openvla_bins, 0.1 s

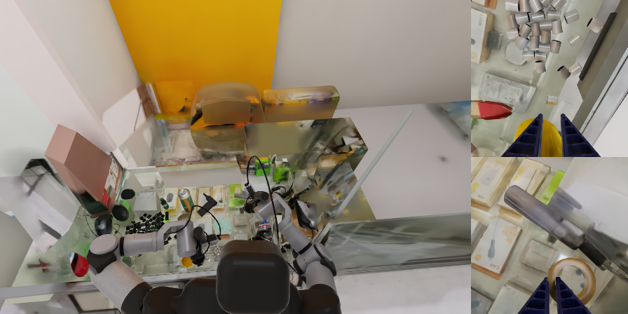R 81 254 1254, -26 10 96, 87 -40 28, 9. L -170 466 1078, 10 59 80, 45 69 -56, 19. Camera 1177, -2 -62 -78

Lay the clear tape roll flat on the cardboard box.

134 125 113 131 136 135 0 128 128 128 128 128 128 49
